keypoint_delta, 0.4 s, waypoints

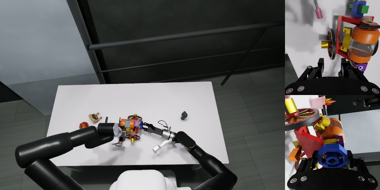R 1 1155 369, -94 4 35, 1 -99 13, 54. L -107 1086 295, 21 96 17, 3 -18 98, 30. Camera 1277, 0 89 46, 100 0 0

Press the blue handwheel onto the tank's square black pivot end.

R500493501499495487500530505 L476520464487508492496501482
